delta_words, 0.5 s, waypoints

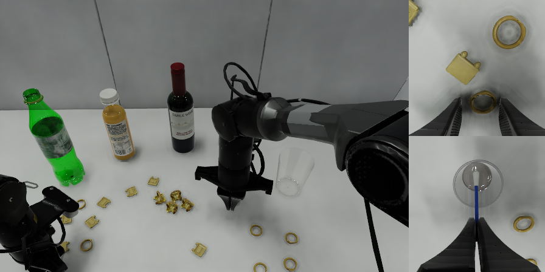R 54 515 343, 1 100 -5, 96 -2 -28, 1. L -288 546 230, -1 100 -1, 85 0 -53, 34. Camera 561, 0 69 72, 100 0 0

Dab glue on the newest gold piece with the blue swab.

R right 2 up 1 away 1 tipaway 0 close 1 L down 2 open 1
